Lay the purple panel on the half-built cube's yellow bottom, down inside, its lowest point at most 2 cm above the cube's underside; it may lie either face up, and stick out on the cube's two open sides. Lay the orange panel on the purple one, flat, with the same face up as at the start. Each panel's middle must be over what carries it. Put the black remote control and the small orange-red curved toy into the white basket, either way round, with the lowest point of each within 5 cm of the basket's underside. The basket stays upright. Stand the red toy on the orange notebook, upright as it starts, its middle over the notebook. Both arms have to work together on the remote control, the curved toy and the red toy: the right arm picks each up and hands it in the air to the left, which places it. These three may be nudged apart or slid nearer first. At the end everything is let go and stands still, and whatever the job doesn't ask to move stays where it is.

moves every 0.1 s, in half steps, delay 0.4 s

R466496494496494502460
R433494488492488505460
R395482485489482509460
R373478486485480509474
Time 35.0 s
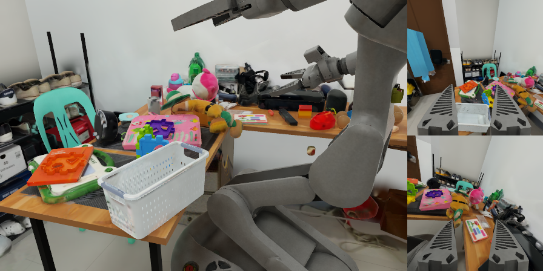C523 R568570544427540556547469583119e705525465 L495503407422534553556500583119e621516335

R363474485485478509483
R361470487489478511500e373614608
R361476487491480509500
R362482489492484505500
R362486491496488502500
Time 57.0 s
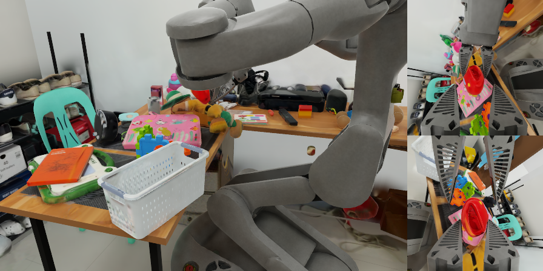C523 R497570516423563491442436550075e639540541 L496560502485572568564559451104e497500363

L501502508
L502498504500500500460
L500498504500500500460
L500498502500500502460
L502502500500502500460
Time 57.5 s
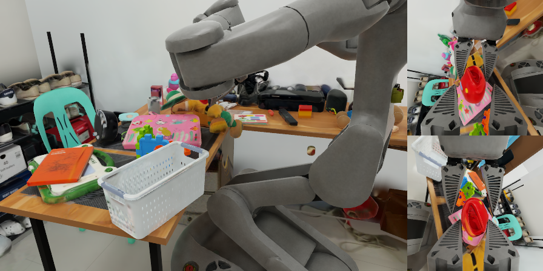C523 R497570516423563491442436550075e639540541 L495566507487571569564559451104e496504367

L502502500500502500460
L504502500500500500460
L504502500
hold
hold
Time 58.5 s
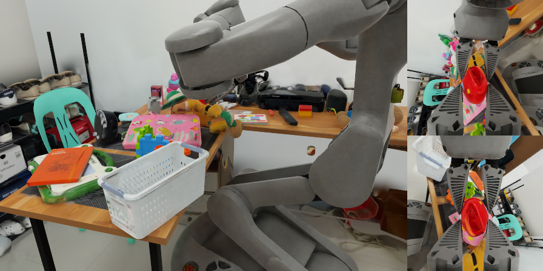C523 R497571515423563491442436550075e639540541 L494565507486571569564560452073e496504367

R584494536504498476460 L467502484506490494490
R600526559505498458460 L438506468513478489490
R588532590509500451460 L403524446517464483490
R576540601512502447480 L392532433517458479490
R567534609511500449488 L383540424517456479490
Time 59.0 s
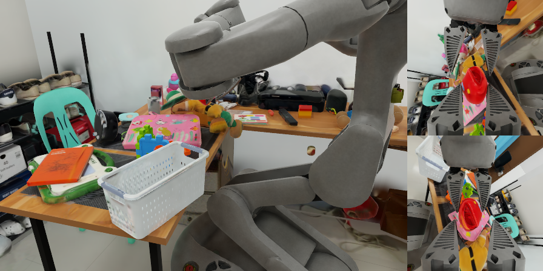C523 R506566518427567491438439549086e641534544 L493564507486569571565560454073e497503364

R561524608509498452500 L383540426519456479490e550512443
R563526602507492458500e480410535 L383540426519456479490e547530453
R563512610508490464500 L399560423518456473490
R560492620508486474500 L397556425520456473490
R559488616505482480500 L390542429522456477490e535566480
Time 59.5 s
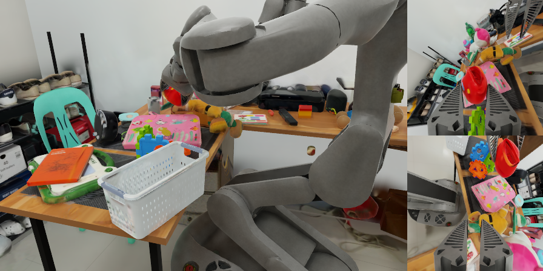C523 R529580540467594495415472545040e637519553 L465564494469558576583555492073e507503349

R565490610501478486500 L388540431522456477490e533582488
R567490607497476490500 L390546429522456475490
R573494605495476492500 L388540431524456477490
R573494603494474494500 L384532432523456479490
R574498599495474492500 L384530434523456479490
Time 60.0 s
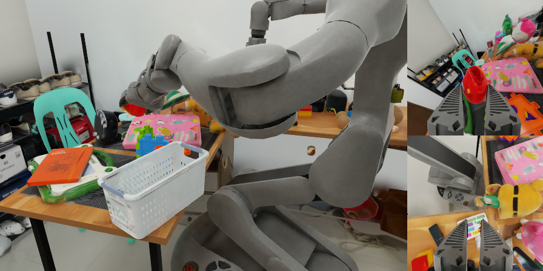C523 R549588565494600496405496531040e637501557 L437572478452551571587535533073e515513343

R578504597495474490500 L380522434525456480490
R563520578496478494500 L392530441521462483490
R550540555496482496500 L401538445517468487490
R535560522498488496500 L430540465511482493490
R516562501e492502499 L453540479504494498490
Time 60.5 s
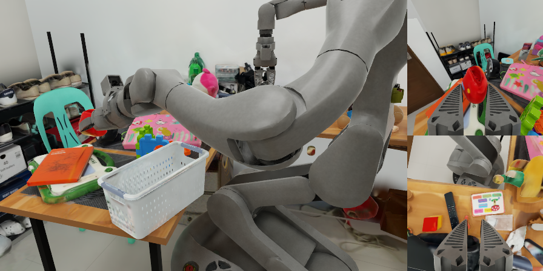C523 R569590591505599491401506510040e637494558 L409581461437549560572510568073e518527346

R507538490e498494500 L477522490
R496502498 L488502495
R494496498 L496496500
R496498496
R496498496
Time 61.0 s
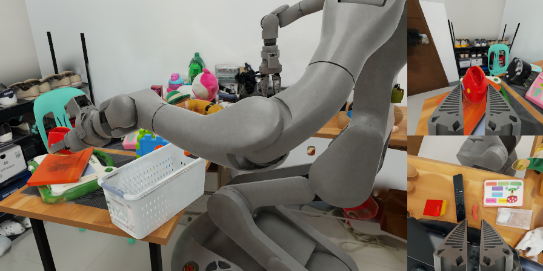C523 R576601598508599491400508502040e632495558 L394591453432549555562500578073e516532352

R496498494 L496498498
R498498496
hold
hold
hold
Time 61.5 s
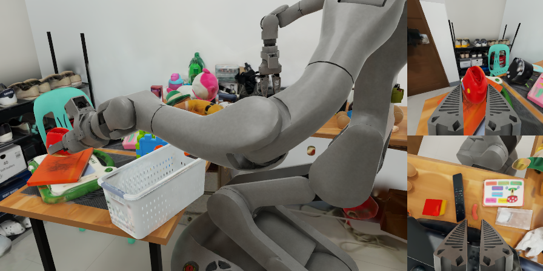C523 R576601598507599491400507501040e632495558 L394591453432548555562500578073e516533353

hold
R500524498500498502500 L500518500
R502550494502494504500 L500536500
R511562493502494500500 L502540500
R515560489500494498500 L500530500
R514544495 L500522500
R514530495 L500516500
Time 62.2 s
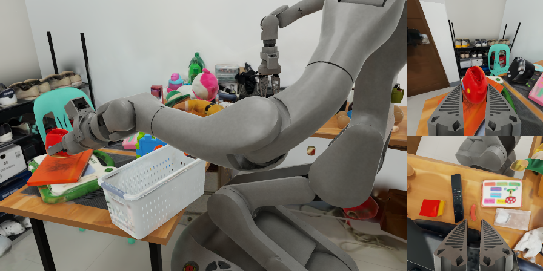C523 R574604598505600491400505500040e632495558 L394594453431548555563501578073e516533353

R512522499 L500508500
R512522499
R512516499e498492500 L500500502500500500533
R512510499e500490502 L500500502500500500533
R498498502502500500460 L500500500500500500530
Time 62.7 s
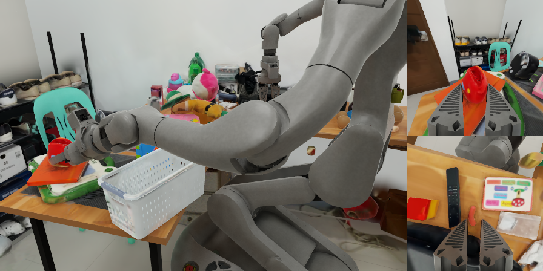C523 R574612597505600491400504497040e632498558 L394599453431548555562501578073e517535355

R498500500500500502460 L500502500500498500507
R504504502500500500480
R508504503500500498481
R506506498500500498481
R506506498500500498481
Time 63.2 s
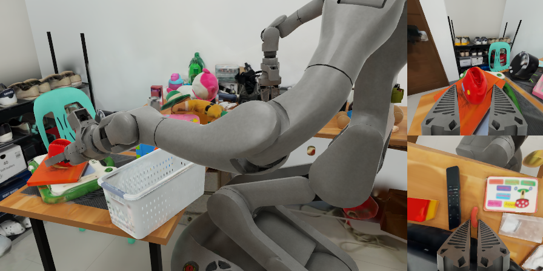C523 R575613596505600491400505497020e631497558 L394599453431548555562500578104e516535355

R504504500
R504504500
R504502500
R504502500
R504502500
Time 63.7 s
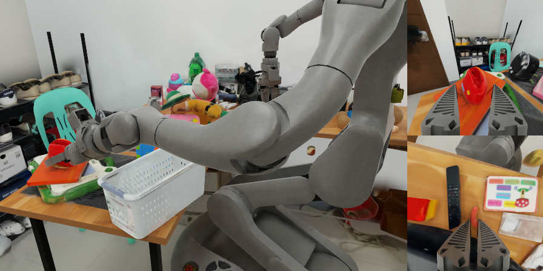C523 R575614596505599491400505497020e631497558 L394599453431548554562501578104e517535354

R504502500
R504502500
R504502500
R504502500
R504502500
R502470502 L515474487
R500436504 L532448474
R473412490491506509490 L548436471500502500500
R456408471483508517490 L558440474
R432430437472512532490 L581440493502508502460
R416454412465516544490 L599442513506514504460
R414470398461518548490 L616452528508516507460
R419476392459518547490 L620450536507516509480
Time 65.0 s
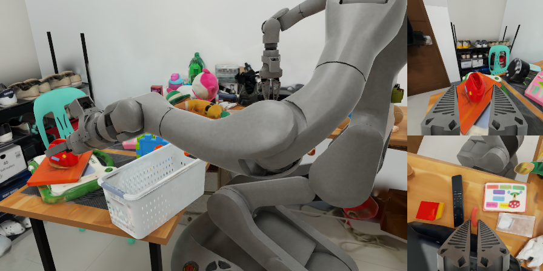C523 R573601593502599485400502500020e635495558 L400585448430547554562500579104e523532345

R419476392459518545490 L624450538507518509488
R421474393459520543490 L620446538509518509500
R419470392457520541490 L622452540509518509500
R421468395455522537490 L623456542509518509500
R421468395456522533490 L625462546510520507500
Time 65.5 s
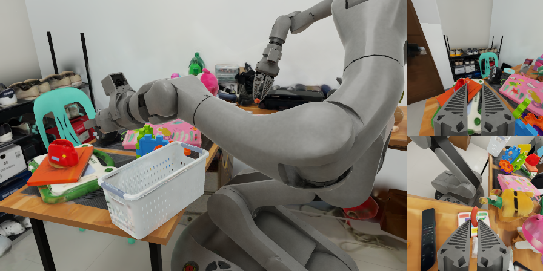C523 R551592568460581457408466521020e644499556 L426568453434538565571502571039e536529333

R423468393456524531490 L625466548510522507500
R423466393456524529490 L625474548510524507500
R423462393454524525490 L625480550510524507500
R421458393452526523490e495546490 L629492555510524505500
R419456392452526523490e485556489 L629494557510524505500
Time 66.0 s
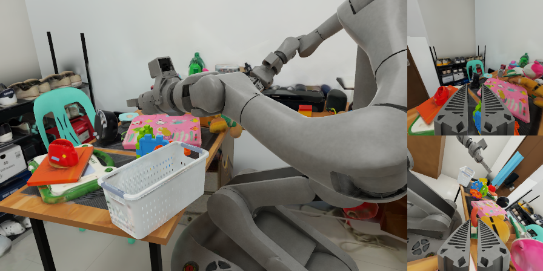C523 R528583542428543446431452554019e649507553 L455557464443527578581503558039e549528326

R427468397453524521490 L625496556508526503500
R429470395455522519490 L624496558508526503500
R444470412465516516490 L610498565508524505500
R460478431475510512490 L594498570508522505500
R478488464488506507490e487536485 L540496565506512504500
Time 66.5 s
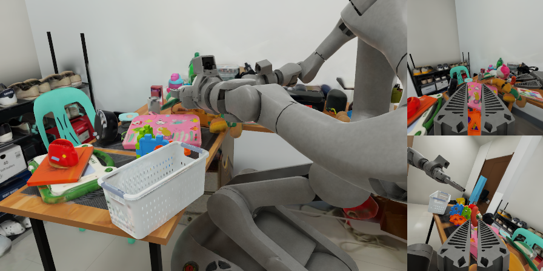C523 R507572519410504457458467584019e647517551 L486555477459519589591503541039e554528324

R493494482494500504490e501518492 L498496558504504504500
R502506496 L484494535
L487492513
R498494502 L496498502
R498494502
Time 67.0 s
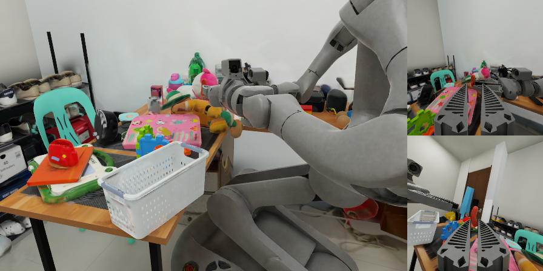C523 R498567506407489466468480593019e640527548 L504557492472514595596503528039e550532328

R498494502
R498496502
hold
hold
hold
hold
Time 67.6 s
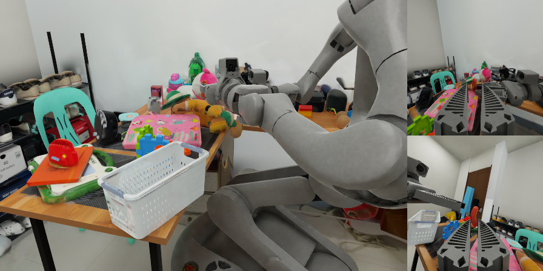C523 R498567506407488466468480593019e641528548 L502556494472513595596504528039e546535331

L492500530496500504500
L482502557491500507500
L472494556493498508500
L473490544498498506500
L484494523
L489494507
L496498500500498500461
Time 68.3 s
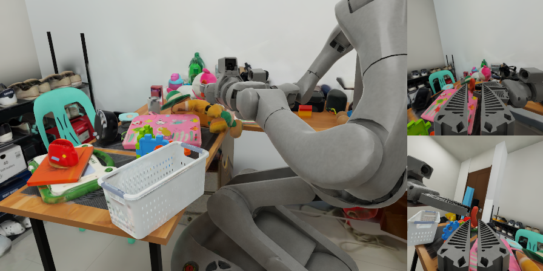C523 R498567506407488466468480593019e640528548 L501557502472516594596508527039e542538336

L498502498500498500461
L500502498500500500480
L502502500500500500485
L500502500500500500485
L500502500500500500485
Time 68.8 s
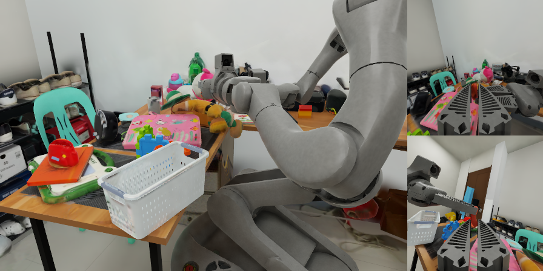C523 R498567506407488466468480593019e640528548 L498556505470516594595509528016e538540340

R500500500500500500522
R500500500500500500522
R533506514502500498520
R564510528504498498500
R587528556517486489517 L488502465496494496490
R591540578529478480517 L479504430493486491490
R575534611542474477510 L473514396487480485490
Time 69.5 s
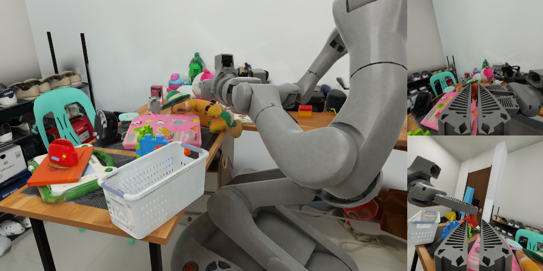C523 R499566507407488466469480593039e643526548 L498556505470516594595509528016e539539339

R564534618550470475500e521452509 L470524376483476481490
R560538624552468473500e503466510 L471528368481474481490
R566542623550468471500 L471530368481474479490
R574540617548470471500 L469526368481474481490
R577528615548470473500 L465524367481474483490
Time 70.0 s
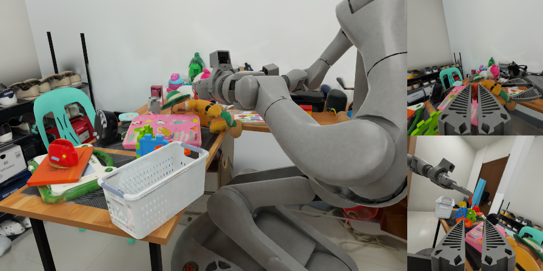C523 R520576524417515446445465576055e651516550 L490555486459524588591505540016e548532330

R587524606546470473500 L460520369483474483490
R592516600544472475500 L457518369481472485490
R600510591542474477500 L455516369481472487490
R603506587540474477500 L454512373481474489490e519464485
R607504585538476476500 L450510372479472489490e503460486
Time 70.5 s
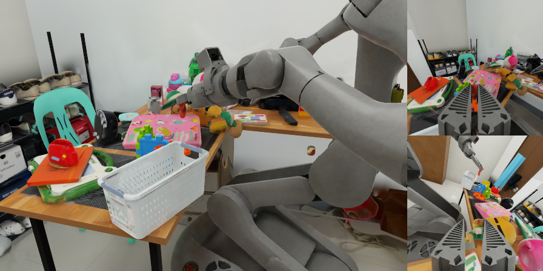C523 R542587551443557441418459539055e648509553 L480559454446543572580501560016e566522319

R609502585537478478500 L448512372477474488490
R611502583537478478500 L448510376479476491490
R609502581536478478500 L448508378481476491490
R592516566530482478500 L469526422486484493490
R577532551524486477500 L486542463492492497490e496482496
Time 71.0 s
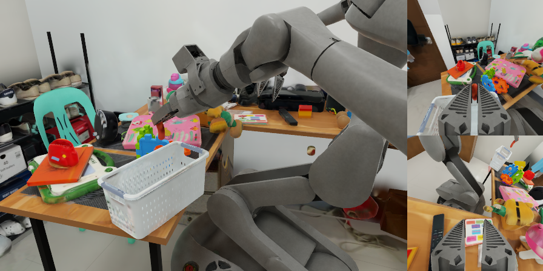C523 R570590572472585455404472506055e646504555 L467561421436560548563505577015e572514316

R541544523511494483500 L497530486e500484496
R512550501501502488500 L500512496
R506538494499504492500
R510520499
R508508501
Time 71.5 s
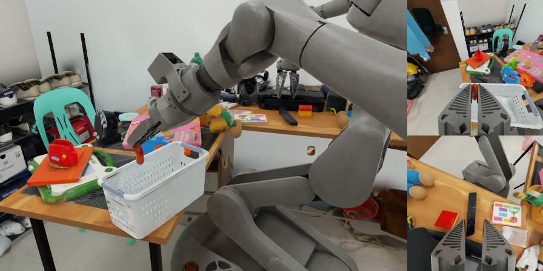C523 R590596586494596473401490488055e648501555 L460566404434566534554511584015e570509314

R508506501
R508506503
R508506503
R506504500
R504502500
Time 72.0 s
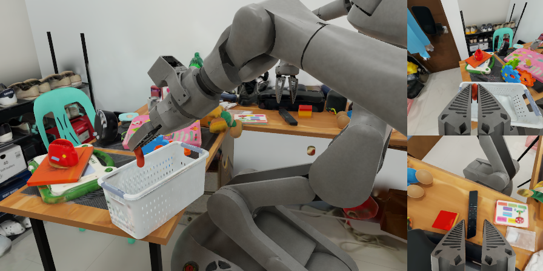C523 R590600585496596472401492489055e646502555 L460567404434567534554510584015e570508314

hold
hold
hold
R502526494498502496500 L492530499494500494490
R503550488496506494500 L484560501489500489490
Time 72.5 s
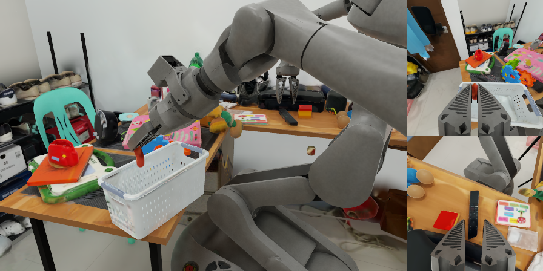C523 R591601586497596472401493489055e646503555 L460567404434567534554510584015e567507314

R505556484497506492500 L480574505487502487490
R505552486497506492500 L478576507487502487490
R503536490498504496500 L478572503487500485490
R500522494e492490503 L484568501487500481490
R500514496e492484503 L486564497487500479490
R482496507 L488564493487498479490
R484494503 L493556491487498481490
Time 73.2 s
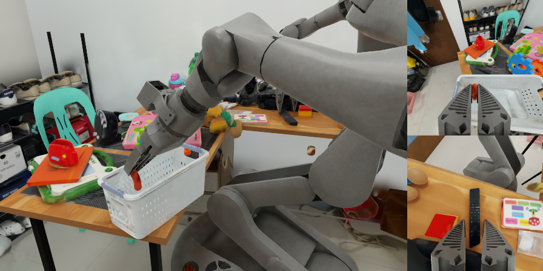C523 R592612583500595470400498494055e643505555 L456586403442578526555513582015e553505317

R494496500 L494548494487498481490
R496496500500498500460 L494532498491500485490
R496498500500498500460 L492516499495500492490
R496498500500500500463e494484504 L500508504e491506507
R498498498500500500466e494482504 L502502506e502516500
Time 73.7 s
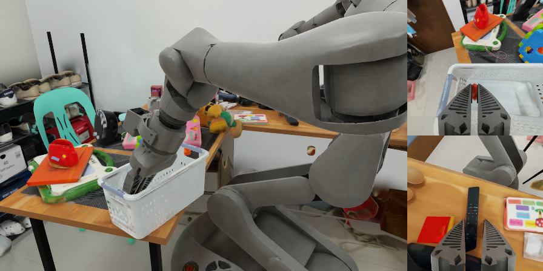C523 R592614583500595470400499495055e642504556 L455603401458590515556512582015e536499324

R496496500500498500466 L502496506502500500516
R500500500500500500466 L500500500500500500516
R500500500 L500500500500500500514
hold
hold
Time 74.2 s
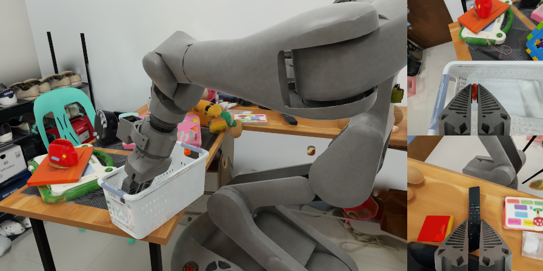C523 R592614583500595470400499495034e642503556 L453605401461591513556512582016e530497328

R496498504
R496498504
R496498502
hold
hold
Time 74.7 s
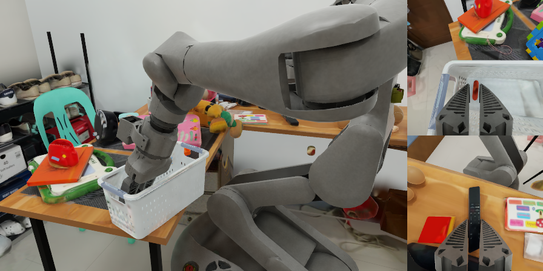C523 R592614583500595470400499495034e642503556 L453606400461591513556512582029e530498328

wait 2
R489470491500498502490 L499472508505502510500
R479440483502496506490 L499444516513504521500
R458422469497500512490 L509432515517502523500
R450420463493504514490 L519430515517502521500
R430434441479516521490 L523420512519502521500
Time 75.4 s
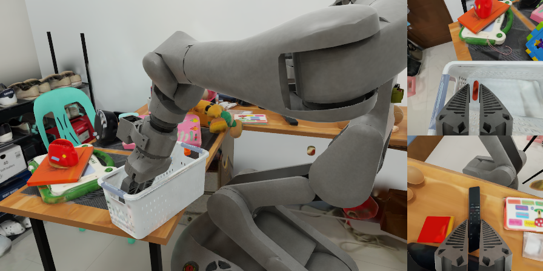C523 R592612582501595470400499494034e644502556 L452603401458590514556513582029e534500326

R411448426464526526490 L528412508519504521500
R407464418456530525490e494502502 L540404503521502519500e616508470
R412478410452530523490e494510500 L548398503523502516500e622500476
R403468415454530525490 L557432550530508506517
R406474410452532525490 L560464594538514500517
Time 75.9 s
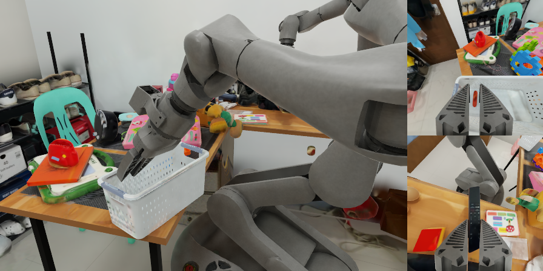C523 R576594570482589458402483505034e649499555 L454581405440575528555514582029e554508318

R412478406451534521490 L558474620542518499510
R412476406451536519490 L554474626542518499500
R412474412451538515490 L554474628540518501500
R412472412451540513490 L554474626540520503500
R407468416451542509490 L556472624538520504500
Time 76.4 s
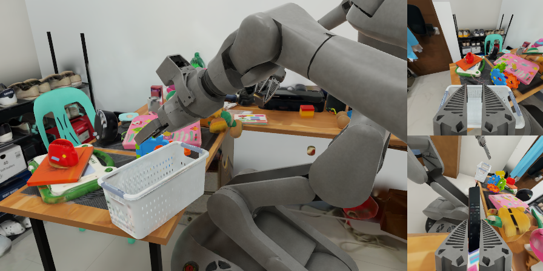C523 R550586548449558437414471543034e650503554 L467565420439560552562495578045e574514316

R407464416449542507490 L556472622536520506500
R407460418449542507490 L558472620535520510500
R409464416449542507490 L558474618533520514500
R411466416451540507490 L559472616533520516500
R413464414451538507490 L558472618533520518500
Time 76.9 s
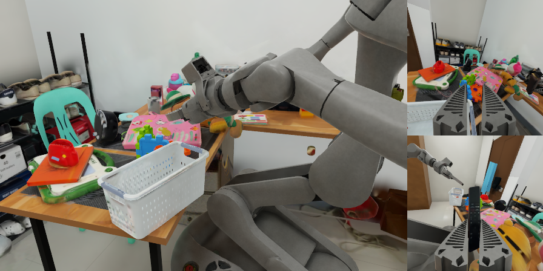C523 R524576528420524444441487579034e653508552 L483561453451538579576474560045e578526321

R432470429462528505490e462550500 L549474615529518516500
R452478443472518504490e468546494 L537476611525516516500
R484504467484510499490 L506480589513508511500
R499504478494502500490 L482486567506502504500
R502498494 L482492535
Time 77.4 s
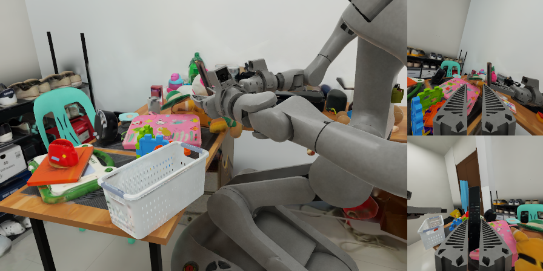C523 R500564511404501471471517594034e648514552 L499557483464509593588470537045e573540329

R500496498 L489496511
R500496498
R500496498 L498504500
L498504500
hold
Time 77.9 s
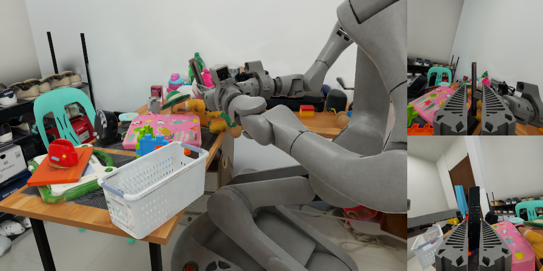C523 R498565507403500475476523594034e645518551 L499554497467501594591472532045e565550339

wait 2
L490500527
L478498557
L474492558
L477490547
L486492525
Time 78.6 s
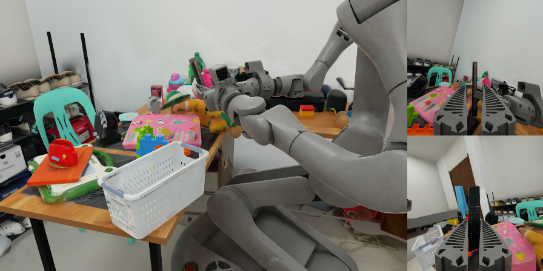C523 R498565507403499475476524594034e645519551 L499555498467502594590471532045e563551341

L493494508
L498498500500500502460
L500500500500500500460
L500500500500500500474
L500500500500500500483
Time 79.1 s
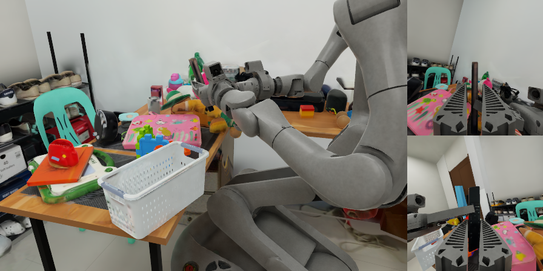C523 R498565507403499475476524594034e645519551 L495554508467501594590472532045e557556349

L500500500500500500483
L500500500500500500483
R500500500500500500523
R500500500500500500523
R535500514500500500522
R568502527500500498505
R570508571 L488500471487506509490
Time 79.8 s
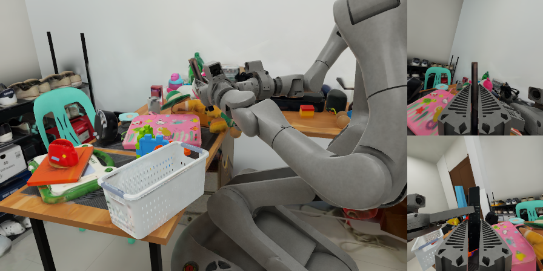C523 R498565507403499475476524594034e647518551 L495554508467502594590472532018e557556348

R551500610 L478500442475512516490
R525502610 L476498412462520524490
R510502585 L477504398454526527490
R501502544 L475510390450526529490
R499500520 L477514390448526529490
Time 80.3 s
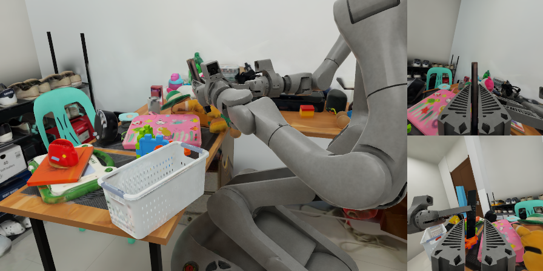C523 R509564518403499474474524594055e655515549 L490554502469507595593480532018e553549343

R500500506 L479520388448526529490
R498500504 L479524386448524529490
R498500504 L478532384448522531490
R498500504 L482534385450522531490
R500500504 L486538383450522531490
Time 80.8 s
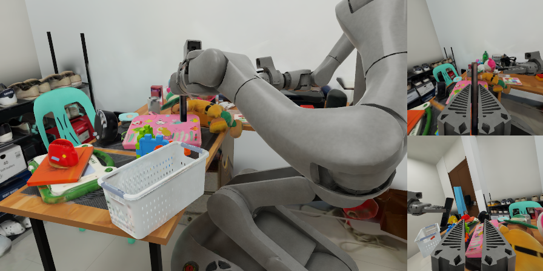C523 R511565528403500475476524594055e658513549 L481552474482539590598516513018e543524327

Re489492507 L490540383450520531490
Re488490507 L492544383452520531490
R494488504 L496544385452520531490
L497544388454520529490
R502504500 L499542392456518529490
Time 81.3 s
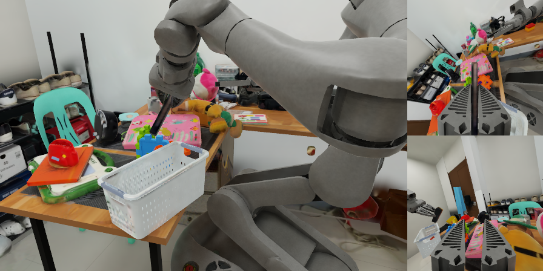C523 R511566528403501475476525594055e657512549 L473558444478569569588544483018e545504320

R502506500 L502550432471512516490e525462488
R502504500 L508556470488506505490e508470495
Re488492507 L505538490
Re489492507 L507516492
R494490502 L500502496
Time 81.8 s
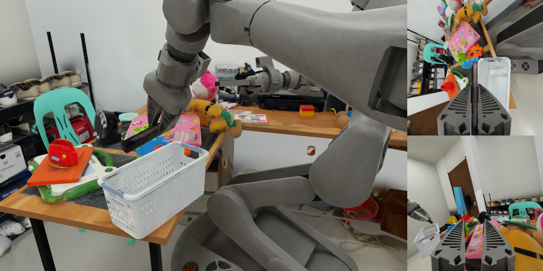C523 R511565528403500475476524594055e656511550 L470567420467583545571553454018e552497316

hold
R504506498
R504506498
R502504498
hold
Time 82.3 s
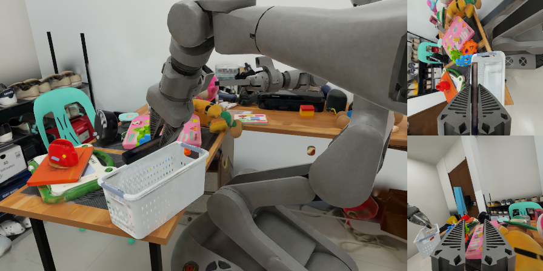C523 R510564528403499475476523594055e655510550 L471571419467583544570553452018e553494316

hold
hold
hold
L498532504493502489490
L494562506487506481490
